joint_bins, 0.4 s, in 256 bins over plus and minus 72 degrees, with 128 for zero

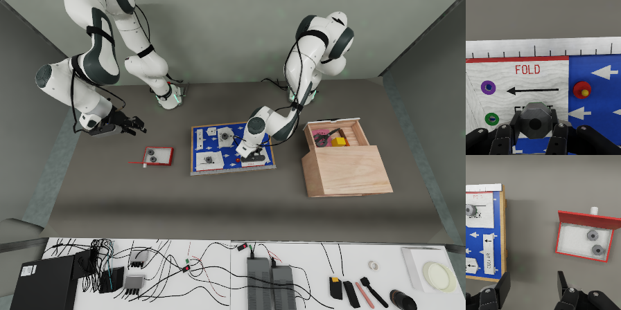R joints -7 -17 8 -122 15 106 -8, 472 -453 386, 1 21 -98, 10 -97 -21, 60. L joints -41 28 3 -97 -5 124 -41, 512 92 171, -4 -3 -100, 8 -100 3, 39. Camera 833 38 1054, -33 -4 -94, 0 100 -4

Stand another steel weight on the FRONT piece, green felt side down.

126 130 129 132 118 125 134 173 128 128 128 128 128 129 128 0
